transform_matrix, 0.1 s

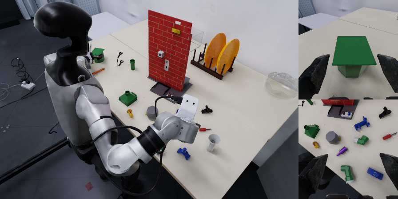R 217 -277 162, 49 54 -68, 54 -80 -25, 85. L 262 420 61, 78 57 -27, 59 -81 1, 80. Camera -118 -534 683, 44 54 -72, 77 -64 0
right matrix: 0.683 0.537 0.495 0.217 0.240 -0.805 0.543 -0.277 0.690 -0.252 -0.679 0.162; gripper: 0.085
left matrix: 0.212 0.589 0.780 0.262 0.162 -0.808 0.566 0.420 0.964 0.006 -0.267 0.061; gripper: 0.080

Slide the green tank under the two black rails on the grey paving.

right matrix: 0.684 0.536 0.495 0.217 0.238 -0.805 0.544 -0.277 0.690 -0.254 -0.678 0.163
left matrix: 0.213 0.592 0.777 0.272 0.160 -0.806 0.570 0.430 0.964 0.003 -0.267 0.055; gripper: 0.079
